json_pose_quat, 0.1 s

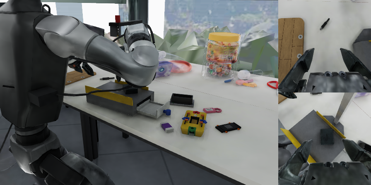R 267 -104 99, 37 51 -77, 81 -59 0, 78. L 274 158 68, 62 2 -78, 3 -100 0, 69. Camera -289 -607 359, 71 59 -38, 64 -77 0
{"right": {"position": [0.267, -0.104, 0.099], "rotation": [0.154, -0.840, -0.425, -0.300], "gripper": 0.078}, "left": {"position": [0.274, 0.158, 0.068], "rotation": [0.006, -0.944, -0.013, -0.331], "gripper": 0.069}}

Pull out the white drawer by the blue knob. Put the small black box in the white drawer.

{"left": {"position": [0.279, 0.202, 0.063], "rotation": [0.024, -0.942, -0.071, -0.327], "gripper": 0.070}}
